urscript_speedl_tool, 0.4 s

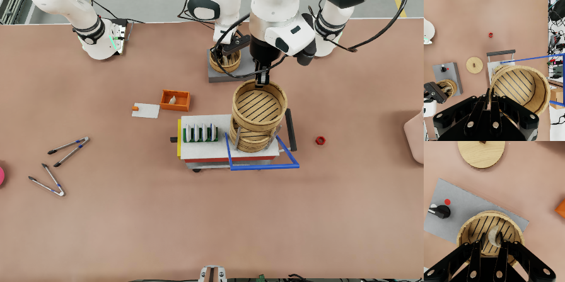R 40 859 721, -1 100 0, -86 -1 -52, 41. L 119 548 375, 4 100 -8, -9 -7 -99, 8. Camera 933, -2 94 35, 100 2 0

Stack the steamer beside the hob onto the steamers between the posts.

speedl(in_tool([0.000, 0.000, 0.000, 0.00, 0.00, 0.00]), a=5) # right
rq_move(138) # right
speedl(in_tool([0.000, 0.006, 0.078, 0.01, -0.01, 0.01]), a=5) # left
rq_move(255) # left
